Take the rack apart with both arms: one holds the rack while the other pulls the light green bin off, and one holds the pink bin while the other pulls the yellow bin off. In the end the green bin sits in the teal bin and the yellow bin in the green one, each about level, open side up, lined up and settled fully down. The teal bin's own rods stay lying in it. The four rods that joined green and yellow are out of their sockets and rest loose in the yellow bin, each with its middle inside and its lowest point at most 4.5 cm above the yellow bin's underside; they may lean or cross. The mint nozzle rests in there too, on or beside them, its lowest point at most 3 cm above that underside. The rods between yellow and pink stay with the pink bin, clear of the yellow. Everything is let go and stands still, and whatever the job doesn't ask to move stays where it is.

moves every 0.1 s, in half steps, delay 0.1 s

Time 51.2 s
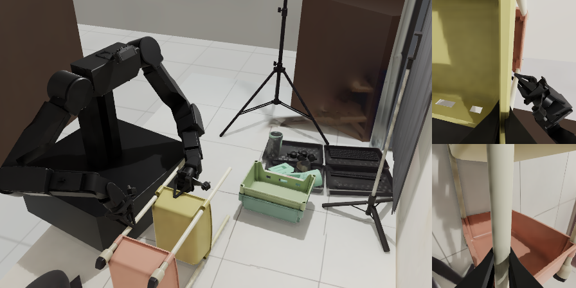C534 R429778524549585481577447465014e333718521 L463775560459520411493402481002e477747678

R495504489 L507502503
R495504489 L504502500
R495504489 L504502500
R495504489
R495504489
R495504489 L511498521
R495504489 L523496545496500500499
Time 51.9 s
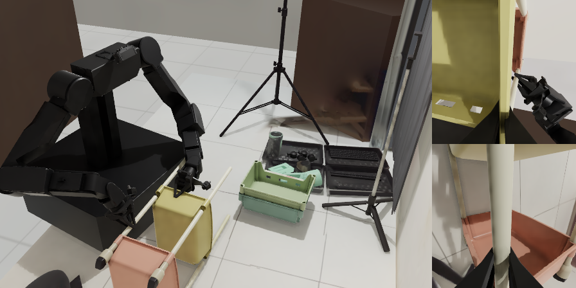C534 R429778524549585481577447465014e333718521 L464775561459520411492402481002e478746680

R495504489 L530480557493498500499
R495504489 L523466552491496501499
R495504489 L501422528487498494499
R495504489 L491384505484498489499
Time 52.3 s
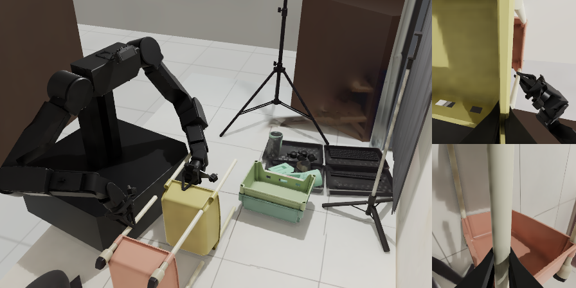C534 R429778524549585481577447465014e333718521 L471775572463522410491402480002e480743690

R495504489 L483350492475502487499
R495504489 L484340489473502484499
R495504489 L493348500477500479499
R495504489 L497354514479500478499e521476522
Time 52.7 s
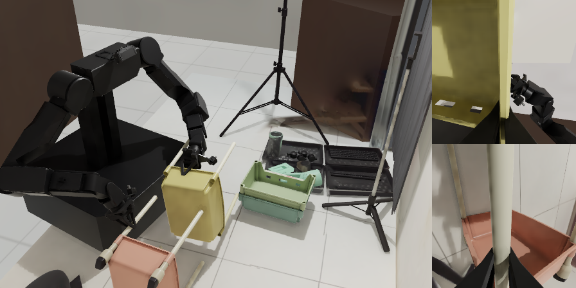C534 R429778524549585481577447465014e333718521 L471755574468519407483402486002e483739696

R495504489 L513364537485502472499e528462537
R495504489 L524374551486504466499
R495504489 L537414560494512468499
R495504489 L534450554500516477499
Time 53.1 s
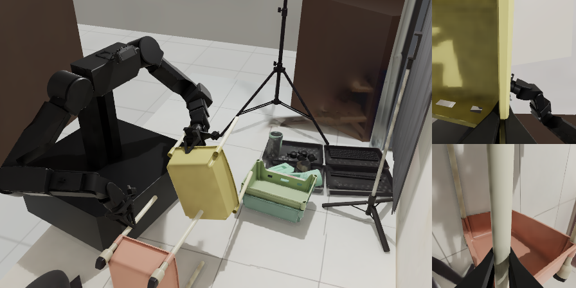C534 R429778524549585481577447465014e333718521 L477735583471521407465407490002e488731704

R496504490 L536474551502516480499
R495504489 L522480529500510488499
R495504489 L536490527503508486499
R495504489 L541494536505516481499
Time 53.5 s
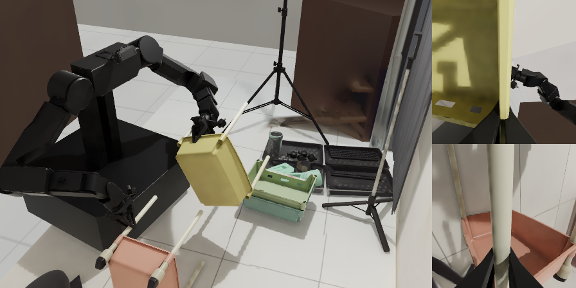C534 R429778524549585481577447465014e333718521 L482732593464528411454412491002e492720713

R496504490 L551496541506512480499
R496504490 L563508541509508480499
R496504490 L555512539510516478499
R496504490 L547508527507512481499
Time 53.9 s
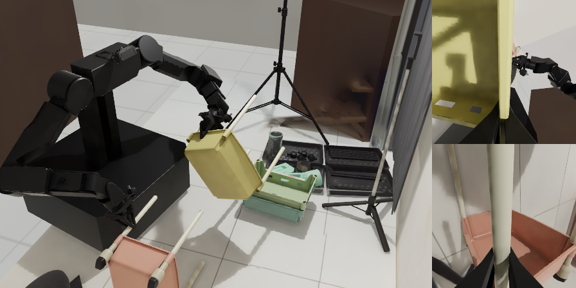C534 R429778524549585481577447465014e333718521 L490733602458539418441420492002e494713718

R496504490 L552512527507510481499
R496504490 L547522534511516479499
R496504490 L545516524509510485499
R496504490 L551518525508510483499
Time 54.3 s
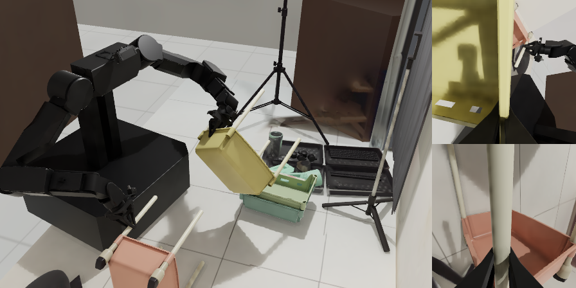C534 R429778524549585481577447465014e333718521 L500737610457552426429430492002e496708719

R496504490 L548522532510516478499
R496504490 L545518524508508483499
R496504490 L547524527510510482499
R496504490 L543530532511518477499
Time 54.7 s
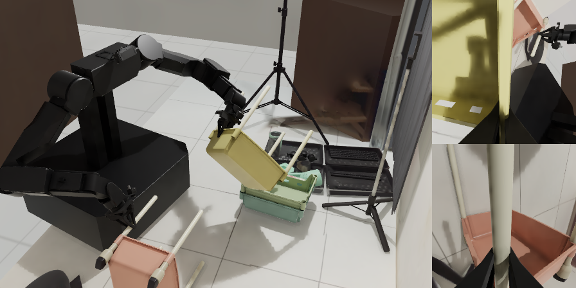C534 R429778524549585481577447465014e333718521 L507741616458562434420440495002e497705719

R496504490 L538520519508510486499
R496504490 L539524521508508486499
R496504490 L539534530511516477499
R496504490 L535524518508510483499
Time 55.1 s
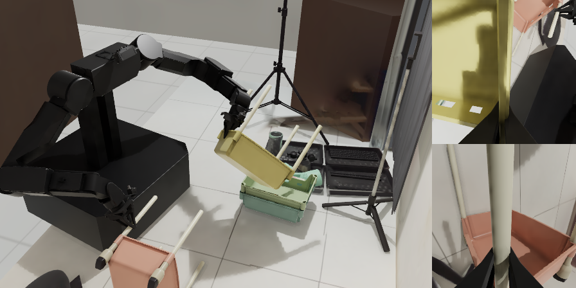C534 R429778524549585481577447465014e333718521 L514747623461573444412453500002e498703719

R496504490 L534524517507510484499
R496504490 L535534526511518477499e515486486
R496504490 L530524514508508486499e514484489
R496504490 L531526516508510486499
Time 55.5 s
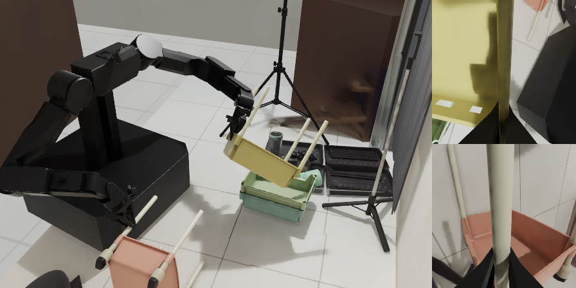C534 R429778523549585481577447465014e333718521 L520754629468582453406466504002e499702718

R496504490 L537538529511516477499
R496504490 L531526516508508486499
R496504490 L526528512508510486499
R496504490 L531536516509518476499
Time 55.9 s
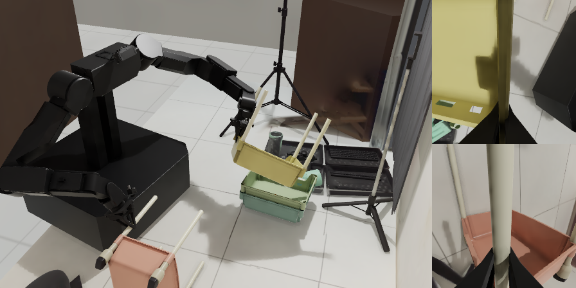C534 R429778523549585481577447465014e333718521 L527762636476590463403479510002e500701717

R496504490 L523526507505510485499
R496504490 L523528507505508485499
R496504490 L528544511510514478499
R496504490 L517532504506510487499
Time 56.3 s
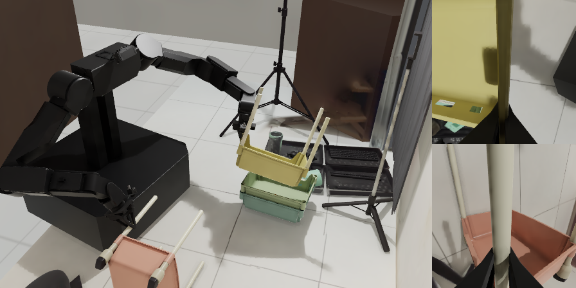C534 R429778523549585481577447465014e333718521 L533769642489595472402494518002e501701716

R496504490 L514536503506510487499
R496504490 L522548510509514476499
R496504490 L513534502503508486499
R496504490 L506532499504508491499
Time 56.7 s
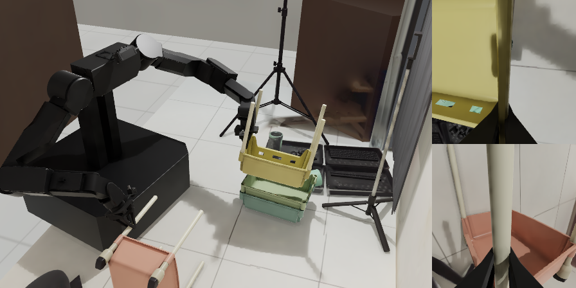C534 R429778523549585481577447465014e333718521 L538777647502598481404507526002e500703715

R496504490 L516534499504512483499
R496504490 L514534501505510485499
R496504490 L502524496503506493499
R496504490 L498524492502506496499
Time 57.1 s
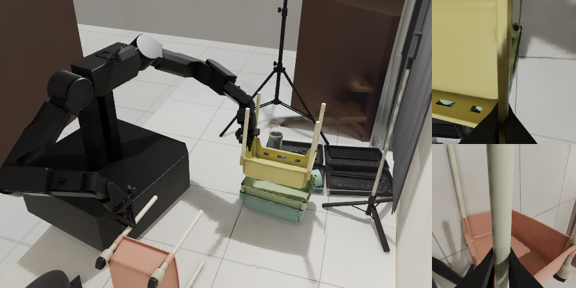C534 R429778523549585481577447465014e333718521 L542782650512598485406516531002e500705715

R496504490 L503524493505508492499
R496504490 L501524494503506493499
R496504490 L500522493501504494499
R496504490 L498520492502504496499
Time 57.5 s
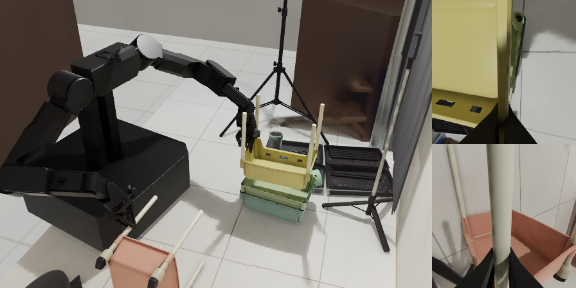C534 R429778523549585481577447465014e333718521 L544786651518598488409521535002e500706714

R496504490 L499520491502506496499
R496504490 L500518488501506497499
R496504490 L499518491502504496499
R496504490 L499514491
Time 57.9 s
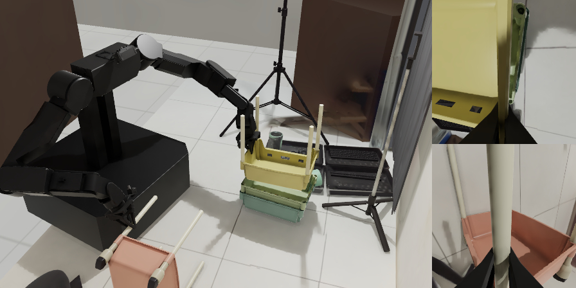C534 R429778523549585481577447465014e333718521 L546788653522597489411524538002e500706714

R496504490 L493512488
R496504490 L493510485
R496504490 L494508487
R496504490 L494508487
R496504490 L494508487
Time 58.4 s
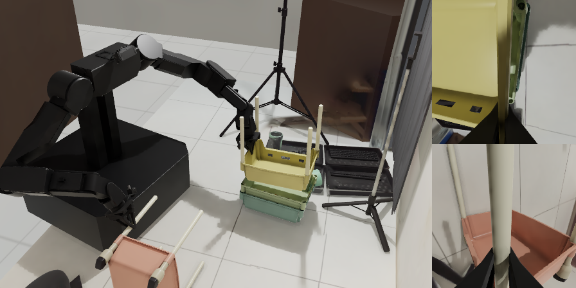C534 R429778523549585481577447465014e333718521 L546789653522597490411524538002e500707714

R496504490 L495506489
R496504490 L499502494
R496504490
R496504490
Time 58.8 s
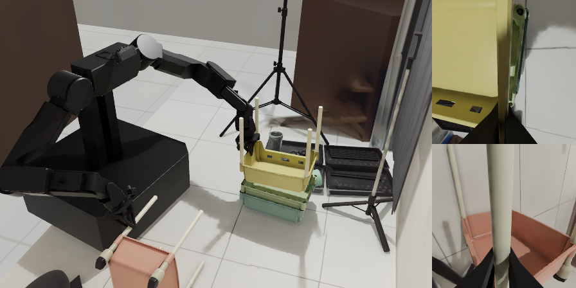C534 R429778523549585481577447465014e333718521 L545789651522597490411524539002e500707713

R496504490
R496504490 L503506501
R496504490 L504512502499500498499
R496504490 L505516504
R496504490 L500518504499502498499
R496504490 L499522506
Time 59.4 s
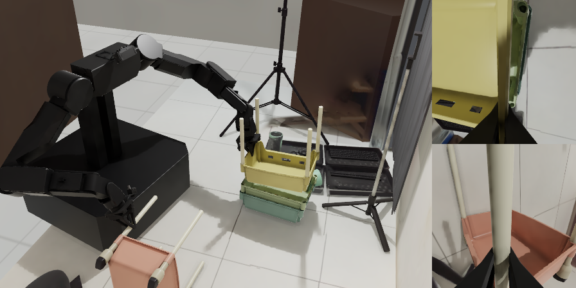C534 R429778523549585481577447465014e333718521 L547791652524596488412527539002e500708713

R496504490 L495522508501500497499
R496504490 L497522507
R496504490 L493522504
R496504490 L498520504499502498499
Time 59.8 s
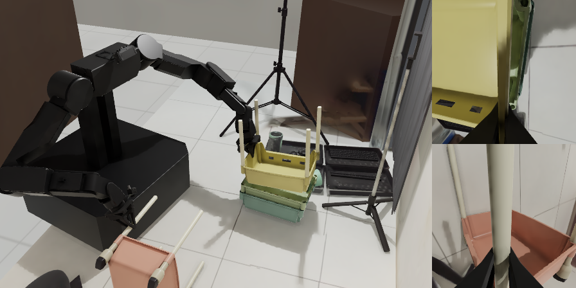C534 R429778523549585481577447465014e333718521 L547794653525596488412528539002e499708713

R496504490 L500520504
R496504490 L498520508
R496504490 L500520507501500497499
R496504490 L499522506
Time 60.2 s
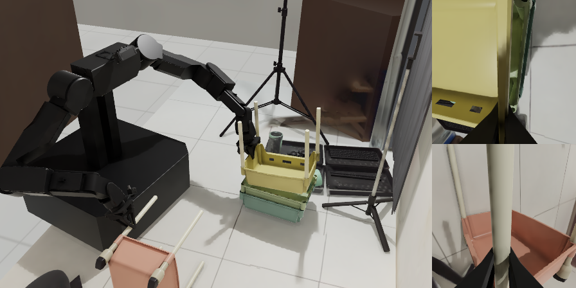C534 R429778523549585481577447465014e333718521 L548796654527595487413530539002e499709712

R496504490 L496522505
R496504490 L497522507502500499499
R496504490 L499516506
R496504490 L490512504502500503499
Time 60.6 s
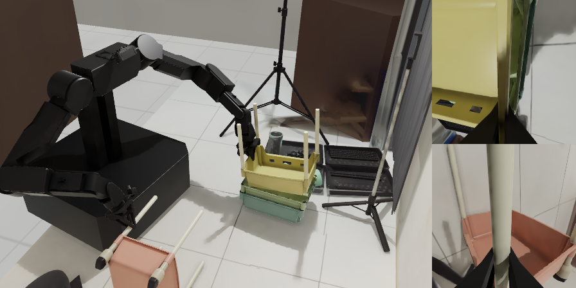C534 R429778523549585481577447465014e333718521 L548799655528595488414531540002e499710712

R496504490 L487508501502500508499
R496504490 L487506501502500508499
R496504490 L493504500502500508499
R496504490 L502504496502500508499
